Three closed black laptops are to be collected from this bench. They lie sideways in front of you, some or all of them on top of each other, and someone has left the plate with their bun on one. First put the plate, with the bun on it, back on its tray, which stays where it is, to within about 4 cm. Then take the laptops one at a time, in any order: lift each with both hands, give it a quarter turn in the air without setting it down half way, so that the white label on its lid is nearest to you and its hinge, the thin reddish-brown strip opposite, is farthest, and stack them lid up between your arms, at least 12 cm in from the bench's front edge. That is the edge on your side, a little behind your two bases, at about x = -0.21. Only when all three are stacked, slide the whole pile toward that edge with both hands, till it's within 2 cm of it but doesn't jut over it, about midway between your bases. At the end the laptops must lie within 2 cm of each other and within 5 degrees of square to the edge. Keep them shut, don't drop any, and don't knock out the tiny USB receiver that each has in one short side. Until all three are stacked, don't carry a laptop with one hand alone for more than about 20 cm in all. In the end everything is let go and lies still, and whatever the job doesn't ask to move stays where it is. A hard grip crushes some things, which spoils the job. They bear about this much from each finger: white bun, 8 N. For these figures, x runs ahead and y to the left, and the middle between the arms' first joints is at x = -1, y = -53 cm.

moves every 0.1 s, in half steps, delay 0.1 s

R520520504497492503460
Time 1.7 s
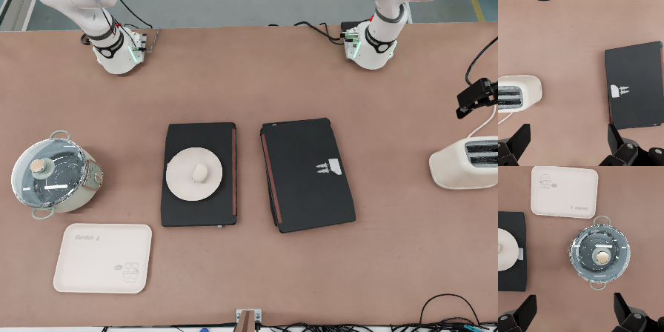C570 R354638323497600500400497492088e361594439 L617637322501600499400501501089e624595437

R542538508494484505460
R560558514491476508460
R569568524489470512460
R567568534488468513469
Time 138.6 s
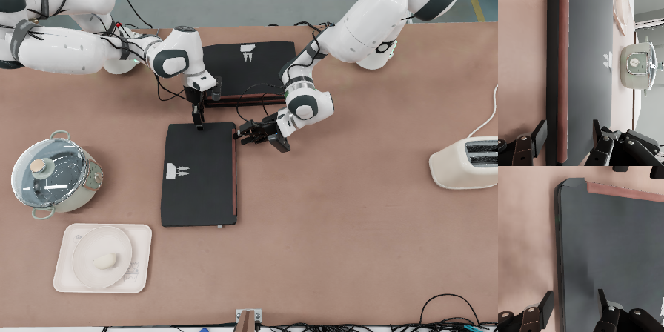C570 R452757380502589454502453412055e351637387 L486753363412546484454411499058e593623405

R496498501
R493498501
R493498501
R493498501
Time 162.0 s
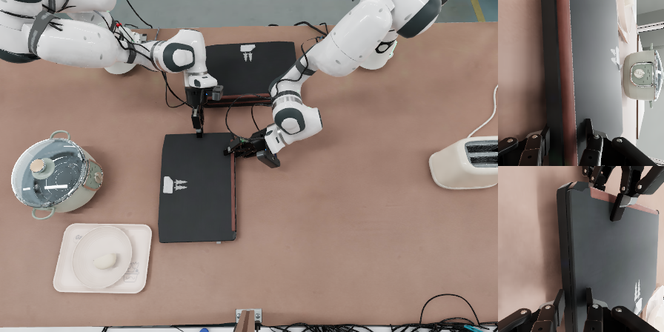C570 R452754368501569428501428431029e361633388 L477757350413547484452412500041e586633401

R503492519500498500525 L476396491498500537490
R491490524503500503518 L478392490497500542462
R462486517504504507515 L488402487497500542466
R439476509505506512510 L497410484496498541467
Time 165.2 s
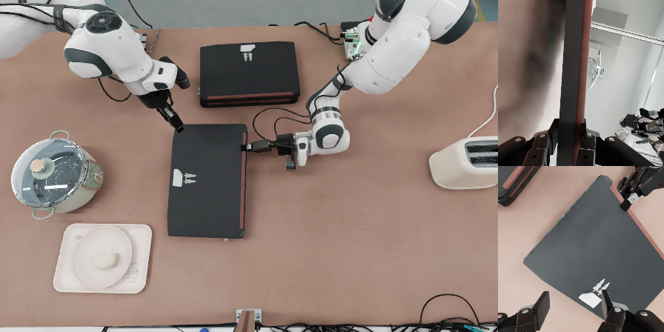C570 R443704353519597485563476426063e316638401 L491740350400506494495403476029e603633393

R492546512522502504500 L496502490
R492546512522502504500 L496502490
R494540508518502503500 L496502490
R497526505511502501500 L496502490
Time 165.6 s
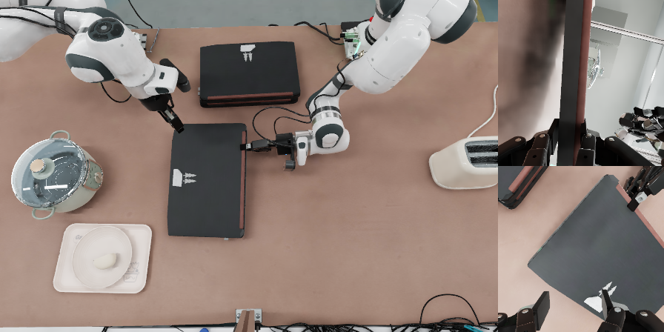C570 R442708354518598491563481425063e317639400 L491740350400506494496403476029e603633393

R498512504 L496502490
L496502490
R499496501 L496502490
R497496500 L498504491
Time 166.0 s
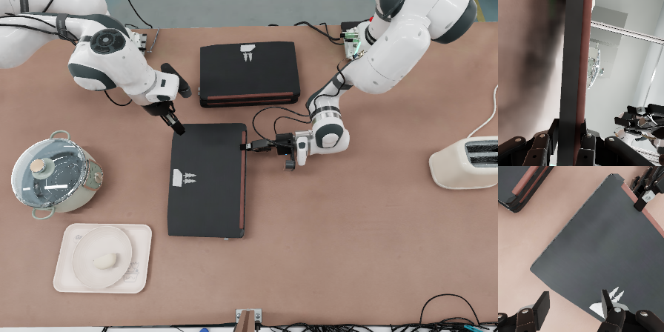C570 R442710355518598495563485424063e317641399 L491740350400506494496403476029e603633393

R497496500 L498504491
R497496500 L498504491
R497496500 L498504491
R497498500 L498504491
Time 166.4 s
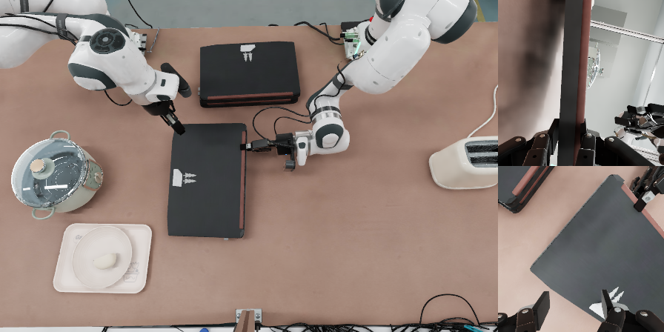C570 R442710355518598495563484424063e317641399 L491740350400506494496403477029e603633393

R496500498 L498504491
R494500500 L496504493
R494502500 L496504493
R494500500 L496504493
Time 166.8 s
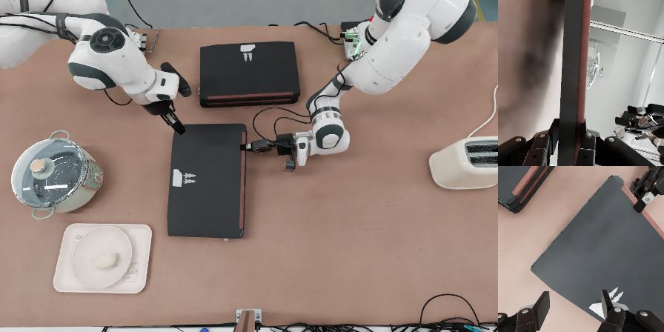C570 R442710355518598495563484424063e317641399 L491740349400505494496403477028e603633393

R496500498 L498504494
L499504499
hold
hold
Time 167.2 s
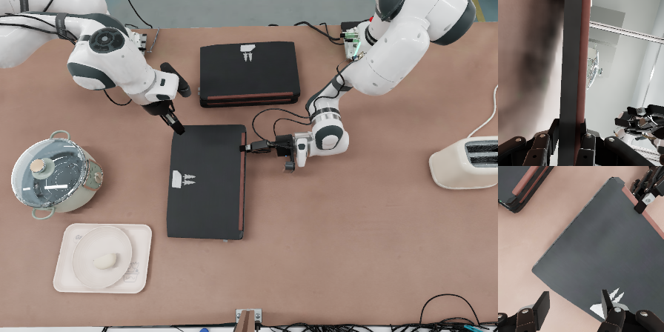C570 R442710355518598495563484424063e317641399 L490740349400505494496403478028e603634393

hold
R500502503500498500500e500496503
R503506503500494497500e500496503
R510510505503490495500e499498501
R519516507505484488500e497500503
R529524506508478482500e496504501
R535530504510474475500e494506502
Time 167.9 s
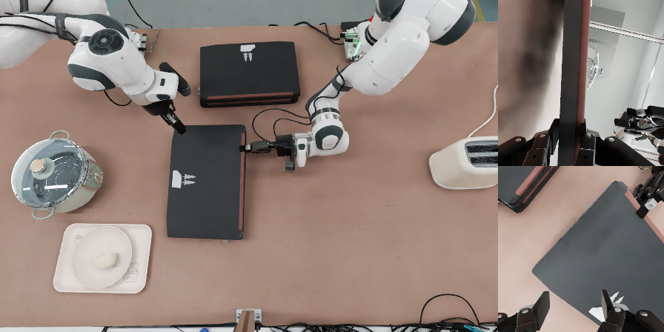C570 R443710355520598497566484427063e317641399 L490740349400505494496403478028e603634393

R537532499509470471500e491508502
R539530495506470465500e490510504
R538528488504470462500e489510502 L501504501
R537526481501470459500e489512502 L501504501
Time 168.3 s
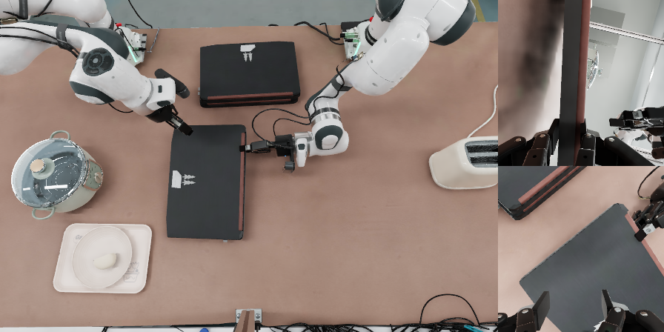C570 R448715355536593506574475438063e315643399 L490740349400505494497403477028e603634393

R533524474497472457500e489512502
R528524462492476454500e489512502
R520524450486480454500e489512502
R511526440482484455500e490512504
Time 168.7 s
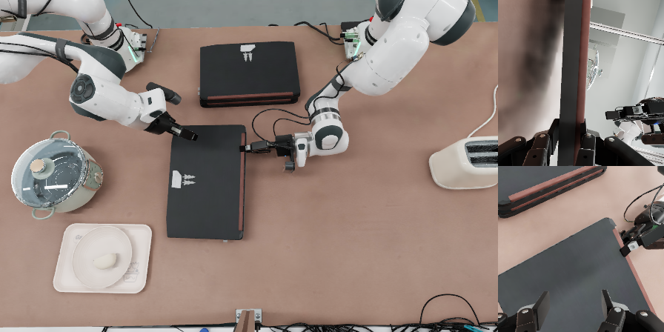C570 R452718349555583509574456449063e313645400 L490740349400505493497403477028e603634393

R499528432477488459500e490512504
R488530423473494463500e491512502
R474532416468498467500e491512502
R463534413465502472500e491512502
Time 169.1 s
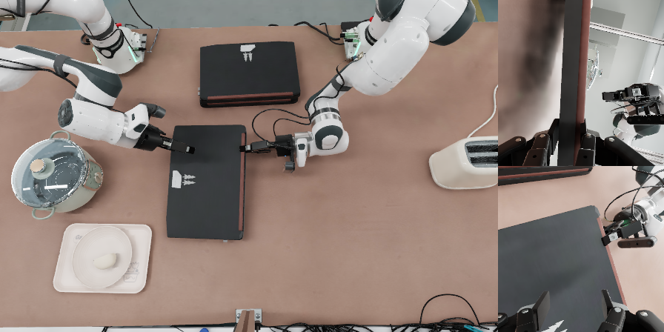C570 R450721338570572503566437458063e311646401 L490740349400505493497403477028e603634393

R453538413465506478500e491512502
R444542416464508484500e493512501
R440544423465510488500e494512500
R436546431468510494500e496510498
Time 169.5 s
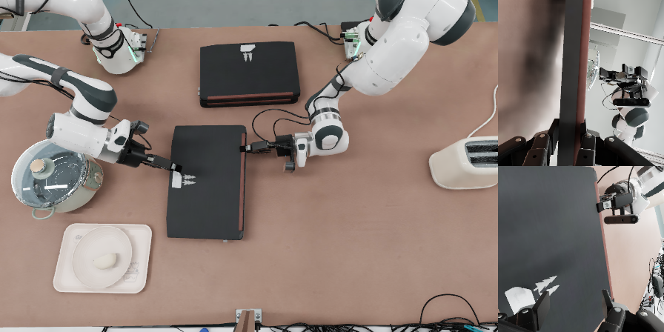C570 R439726321578561484555422471063e308648403 L490741348400505493496403477028e603634393

R440544441470510497500e497510500
R445542453474510501500e499508499
R455538465479508503500e502508496
R469534477486506502500e503506495
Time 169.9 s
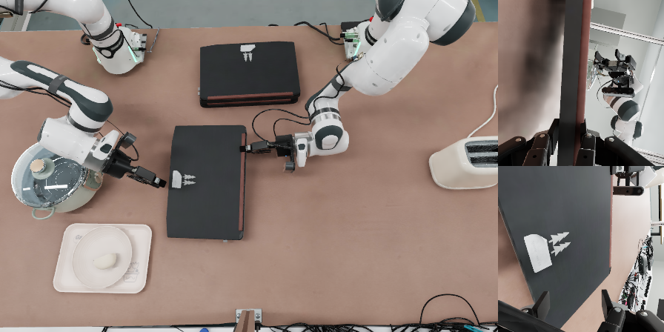C570 R427731311577556470553417480063e307649404 L490741348400506493496403477028e603634393

R485528489491502502500e505506493
R501520501e508504491
R512516508
R518516511
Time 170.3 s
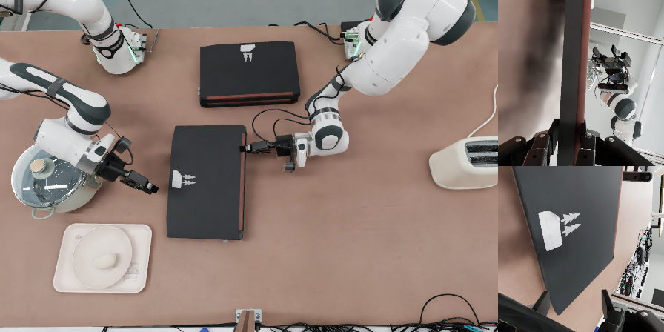C570 R423732308575556465553417483063e306649405 L490741348400506493496403477028e603634393

R519516513
R519518513
R520518514
R519516513
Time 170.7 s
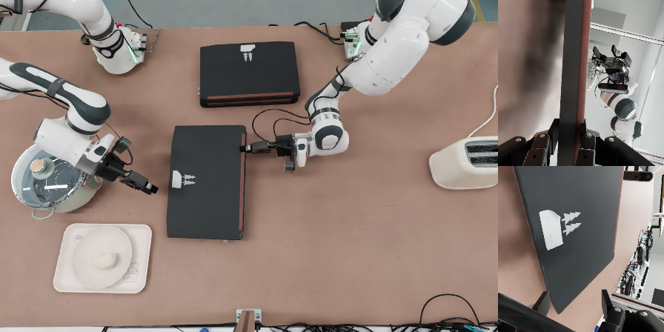C570 R423733308575556466554417483063e306649405 L490741348400506493496403477028e603634393

R518512511
R514506507
R505502503
hold
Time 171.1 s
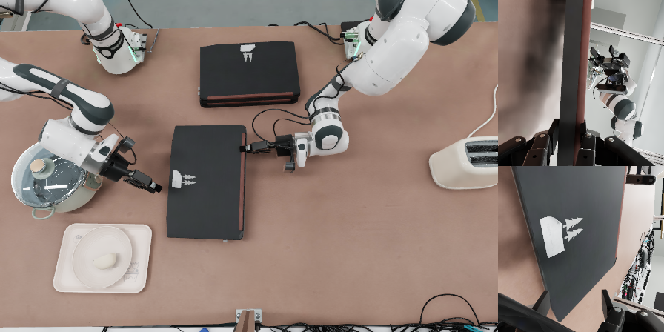C570 R425735309576557467554418483063e307649403 L490741349400506493496403477028e603634393

hold
hold
R506520500
R513542499
R521560497499500496500
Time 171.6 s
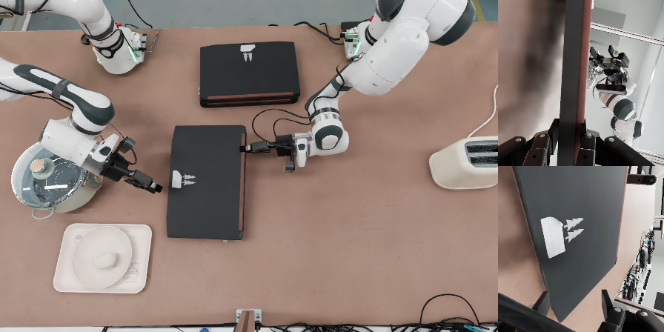C570 R425736310575557467554418482063e308651402 L490741349400506493496403477028e603634393

R531570496499500493500
R535568491498500491500
R533562486499502490500
R534552481498502491500
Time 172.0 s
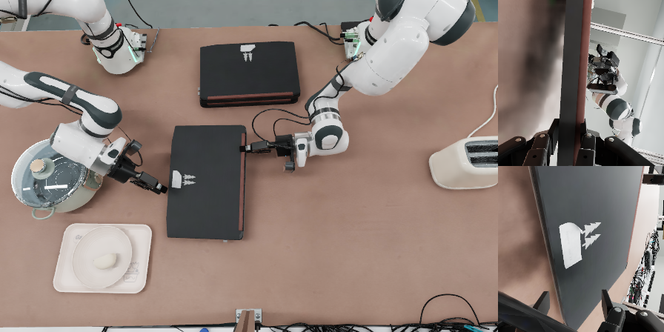C570 R427746311576556467553417482063e310656399 L490741349400506493496403477028e603634393

R534542478499500493500
R538534477
R541528474
R546524473
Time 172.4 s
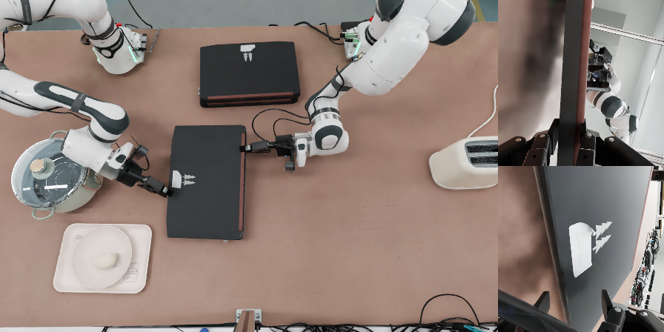C570 R431752309577554466551416482063e312662396 L490741349400506493496403477028e602634393

R548524473
R550522475
R548522476
R535518480
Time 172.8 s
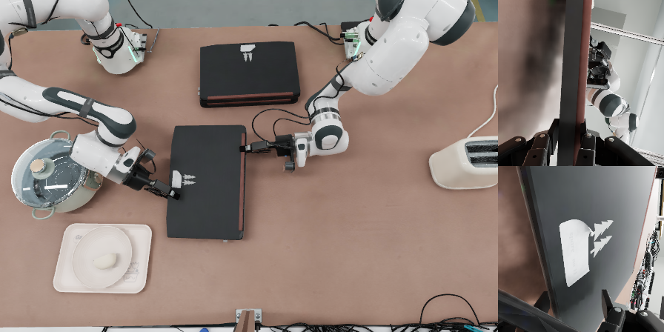C570 R436753307577554466552416483063e316664393 L490741349400506493496403477029e602634393

R524514484
R516508488
R512506492
R510504494502504496460
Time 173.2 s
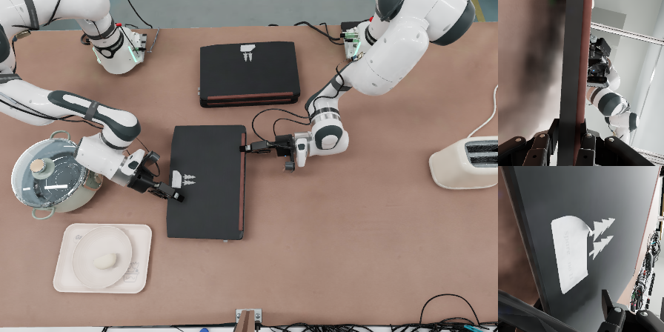C570 R438755306577554466552416484064e318666391 L490741349400506493496403477029e602634393

R510504494502504493460
R509494495500504494460e494526502 L503496500
R513476497498502494460e496512501 L504492499494500502490
R517456493495500497460 L507486496488500505490
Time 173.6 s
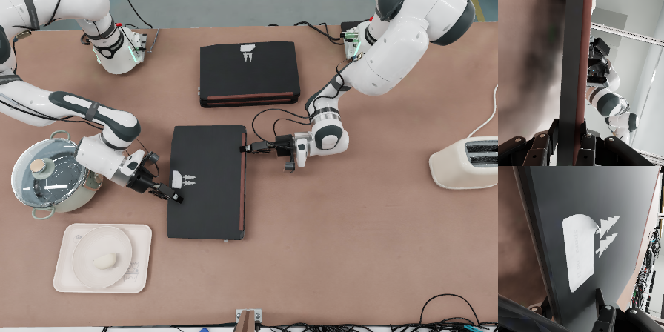C570 R437756306577554465551416483049e318667391 L490741349400506493496403476029e602634393

R522438491492500499460 L512482495481500509490
R528416489486498502460 L519476491472500511490
R531398486481498506460 L525472489465498512490
R529400490484498506460 L525478489467498511490
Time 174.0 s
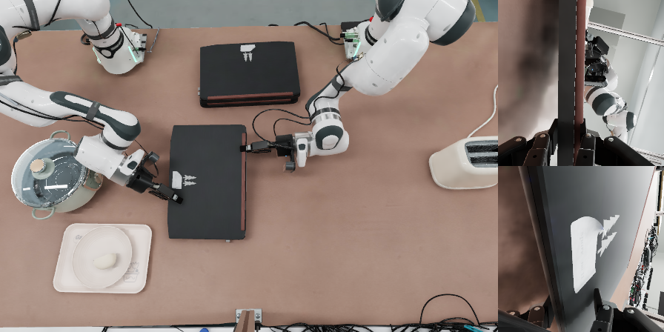C570 R438754304577553463550415484046e319666391 L491740349400504493498403477028e603634393

R529396493484498509490 L526478485464498511490
R527398497485498510490 L525478486464498511490
R525402502485500510490 L522480489464498508490
R521414506490500509490 L519484491466498506490
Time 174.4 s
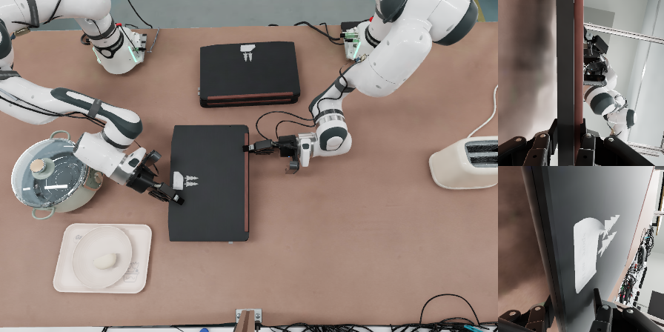C570 R441746301575553460554416490045e324658389 L493738347400499492502401484028e604634392

R519420510491500508490 L516486491467498505490
R519426510491500508490 L516486491468498507490
R519428510493500507490 L515486490468498507490
R519430510493500507490 L516486488468498507490
